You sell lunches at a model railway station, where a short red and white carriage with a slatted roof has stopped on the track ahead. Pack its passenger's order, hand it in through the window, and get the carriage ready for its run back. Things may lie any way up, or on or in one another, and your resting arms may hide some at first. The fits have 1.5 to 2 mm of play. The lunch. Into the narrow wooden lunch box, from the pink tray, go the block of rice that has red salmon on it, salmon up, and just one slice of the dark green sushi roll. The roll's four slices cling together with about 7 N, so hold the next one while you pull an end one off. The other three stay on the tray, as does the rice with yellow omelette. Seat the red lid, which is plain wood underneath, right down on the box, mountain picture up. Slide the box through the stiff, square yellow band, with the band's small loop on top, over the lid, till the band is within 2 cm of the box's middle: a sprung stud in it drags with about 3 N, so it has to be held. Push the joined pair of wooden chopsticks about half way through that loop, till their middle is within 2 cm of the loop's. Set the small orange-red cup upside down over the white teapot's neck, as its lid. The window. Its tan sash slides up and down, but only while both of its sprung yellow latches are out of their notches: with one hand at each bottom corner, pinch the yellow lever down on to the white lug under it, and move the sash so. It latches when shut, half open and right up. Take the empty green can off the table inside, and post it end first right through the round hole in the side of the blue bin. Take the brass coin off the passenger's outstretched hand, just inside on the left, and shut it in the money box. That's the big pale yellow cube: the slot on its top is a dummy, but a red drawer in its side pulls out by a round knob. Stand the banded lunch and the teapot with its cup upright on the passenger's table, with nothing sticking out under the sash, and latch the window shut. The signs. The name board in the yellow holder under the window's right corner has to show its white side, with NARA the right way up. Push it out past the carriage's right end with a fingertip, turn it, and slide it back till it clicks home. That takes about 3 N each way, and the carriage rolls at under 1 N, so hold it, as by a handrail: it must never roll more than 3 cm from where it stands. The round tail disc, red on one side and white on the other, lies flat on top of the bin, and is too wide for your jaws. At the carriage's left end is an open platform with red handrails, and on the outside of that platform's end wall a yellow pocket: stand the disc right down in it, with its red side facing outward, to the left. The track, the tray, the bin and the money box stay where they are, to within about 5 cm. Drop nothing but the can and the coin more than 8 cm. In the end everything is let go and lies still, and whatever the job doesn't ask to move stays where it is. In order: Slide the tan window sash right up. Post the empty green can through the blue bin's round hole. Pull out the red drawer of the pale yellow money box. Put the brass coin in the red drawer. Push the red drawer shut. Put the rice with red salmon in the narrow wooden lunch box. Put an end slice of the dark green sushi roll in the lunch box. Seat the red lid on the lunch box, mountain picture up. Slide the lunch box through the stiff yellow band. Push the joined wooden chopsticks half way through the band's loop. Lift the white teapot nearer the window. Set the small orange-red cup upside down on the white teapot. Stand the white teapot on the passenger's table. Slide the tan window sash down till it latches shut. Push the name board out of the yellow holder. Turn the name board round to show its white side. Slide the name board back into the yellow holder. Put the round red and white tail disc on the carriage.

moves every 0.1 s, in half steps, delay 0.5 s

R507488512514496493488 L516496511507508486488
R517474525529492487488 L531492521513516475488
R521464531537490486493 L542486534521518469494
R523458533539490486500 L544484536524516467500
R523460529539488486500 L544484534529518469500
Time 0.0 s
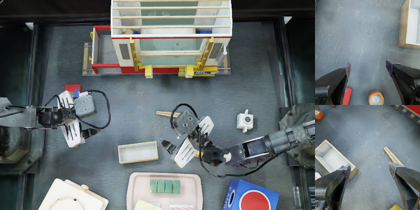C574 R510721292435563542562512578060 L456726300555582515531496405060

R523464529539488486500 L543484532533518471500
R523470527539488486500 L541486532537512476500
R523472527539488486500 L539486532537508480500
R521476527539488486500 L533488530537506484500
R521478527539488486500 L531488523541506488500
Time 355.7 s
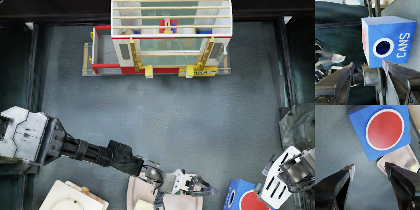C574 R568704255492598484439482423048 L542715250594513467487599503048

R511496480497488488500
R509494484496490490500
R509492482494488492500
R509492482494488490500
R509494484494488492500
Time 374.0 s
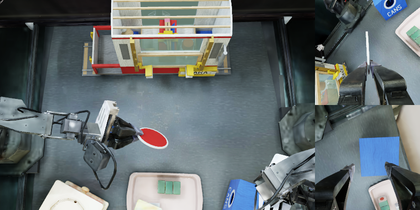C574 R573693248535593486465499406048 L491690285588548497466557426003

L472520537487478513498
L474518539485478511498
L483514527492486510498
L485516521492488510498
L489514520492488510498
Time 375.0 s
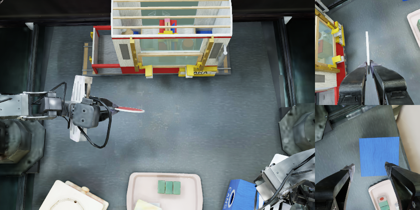C574 R573693248535593486465499406048 L476690301578561512490532406003

L497506516496492506498
L499508512500496504498
L504508508
L504510506
L504510506
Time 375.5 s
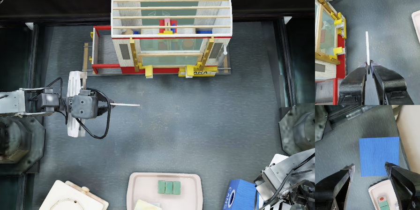C574 R573693248535593486465499406048 L474690304576564515498526404003

L504510506
L504510506
L504506504
hold
hold
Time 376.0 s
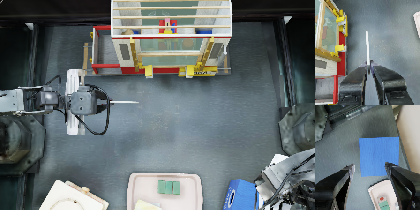C574 R573693248535593486465499406048 L473690305575564517500525403003

hold
hold
L483500517490486504498
L470498535482472507498
L460496546478462509498
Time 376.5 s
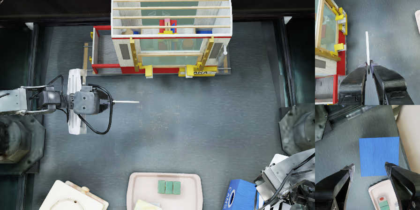C574 R573693248535593486465499406048 L473691305574565517500525403003

L458494548478460507498
L456496546478460507498
L456494546478460507498
L458494542476460509498
L460496542476460509498
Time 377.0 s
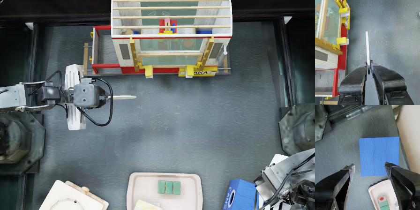C574 R573693248535593486465499406048 L470692309570569520509519402003

L464502540478460509498
L466504541478460509498
L472506541477462511498
L474508541475462513498
L476508541475462513498
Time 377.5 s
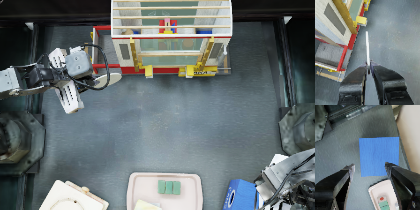C574 R573693248535593486465499406048 L462690319558576528538504408003

L476508541475462513498
L478510543477460513498
L478512541477460513498
L482510541477462511498
L480510541477462513498
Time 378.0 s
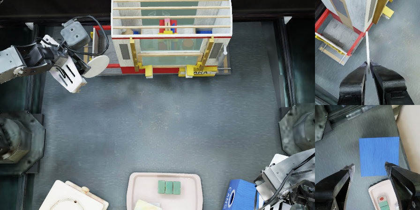C574 R573693248535593486465499406048 L456691329543585529564493424003

L482512541475460513498
L482512541477462513498
L484512541477462513498
L486510541477462513498
L488512540477464511498
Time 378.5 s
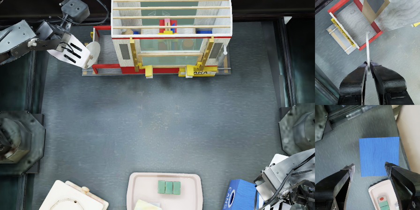C574 R573693248535593486465499406048 L452693338526593524585489448003

L488512536481468511498
L493508528486474509498
L497504520488480507498
L497504516490484506498
L497502512492486506498
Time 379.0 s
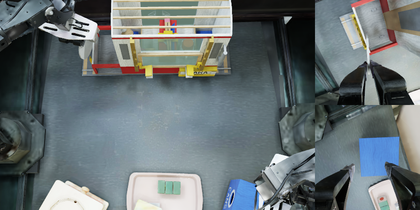C574 R573693248535593486465499406048 L450696349511599512597492477003

L496502510494486504498
L496500510494488504498
L496500510494488504498
L496498508494490504498
L496496504496494502498
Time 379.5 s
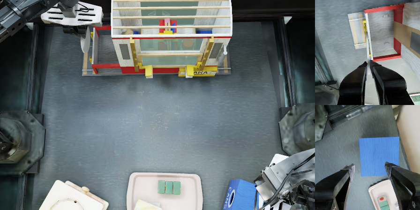C574 R573693248535593486465499406048 L449699355504600503600497495003

L498494498
L496492496
L496492496
L496492494
L496492494
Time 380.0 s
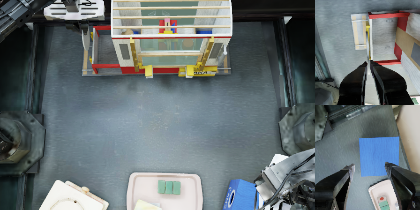C574 R573693248535593486465499406048 L449700358501600499600499502003

L496492496
L498492496
L498494498
L498494498
L498496498
hold
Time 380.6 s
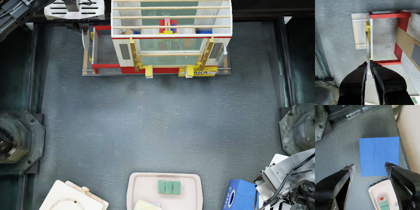C574 R573693248535593486465499406048 L449700358500600498600500503003

hold
hold
hold
L504514492500502502498
L507528486500506504498
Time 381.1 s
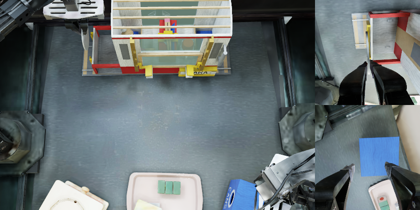C574 R573693248535593486465499406048 L449699358501600498600499503003

L507532488500506504498
L506532490500506504498
L506524494
L504520496
L510510498
L516504499500502502498
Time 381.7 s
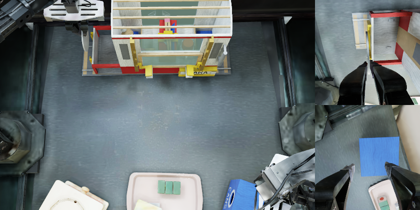C574 R573693248535593486465499406048 L449701358500600498600500504003

L514504501
L512506503
L510506502
L508506502
L506516498
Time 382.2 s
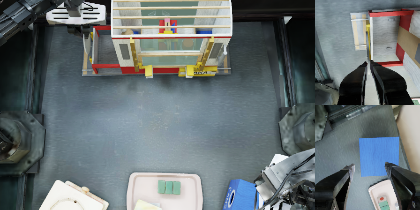C574 R573693248535593486465499406048 L450704357500600499600500502003

L504526496498502502498
L502532496
L500534496
L500538494
L496542496
L498532496
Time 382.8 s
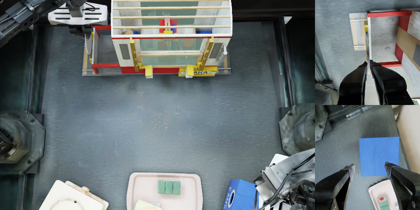C574 R573693248535593486465499406048 L451704357500600500600500502003

L496530494
L496530494
L496528496
L496528496
L496528496
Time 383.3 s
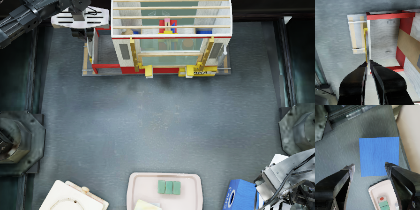C574 R573693248535593486465499406048 L451709357500600500600500502003

L496522496
L496512498
L500504504498498500498
L498506502
L500506502
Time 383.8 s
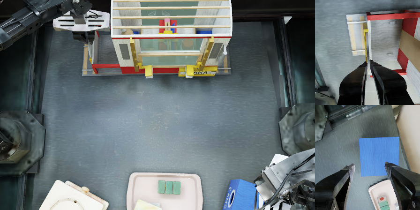C574 R573693248535593486465499406048 L451713357500600500600500502003

L500504504
L498504504
L498504504
L498504504
L500502504
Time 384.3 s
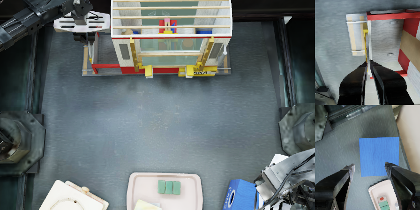C574 R573693248535593486465499406048 L451714357500600499600500502003

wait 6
L500500500500500500518
L500500500500500500518
L500500500500500500513
hold
hold
hold
hold
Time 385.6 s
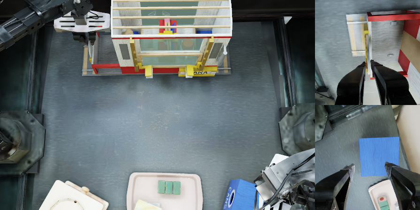C574 R573693248535593486465499406048 L451714357500600498600500503013

L498466498
L498434498
L484416491
L471410485
L453420474
L437428467
L455454476
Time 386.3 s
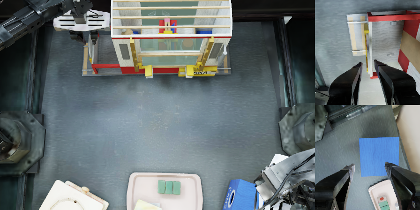C574 R573693248535593486465499406048 L451712357499600498600501503020

L475482485
L490500490
L494502492
L494502494
L496500494
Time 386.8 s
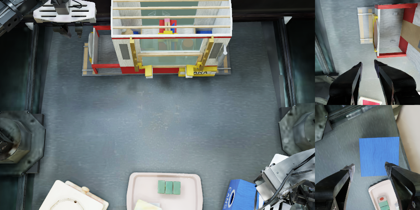C574 R573693248535593486465499406048 L443695354500600499600500503020

L496502494
L498500496
hold
hold
hold
hold
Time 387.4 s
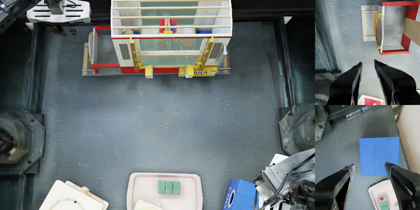C574 R573693248535593486465499406048 L442694353500600499600500503020

hold
hold
hold
hold
hold
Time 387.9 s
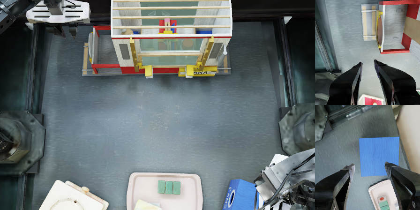C574 R573693248535593486465499406048 L441694352500600498600500503020

hold
hold
hold
hold
hold
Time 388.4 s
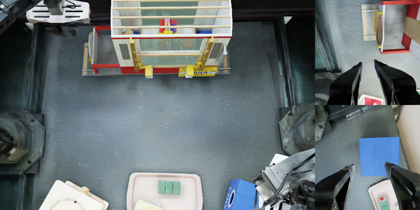C574 R573693248535593486465499406048 L441694352500600498600500503020

done
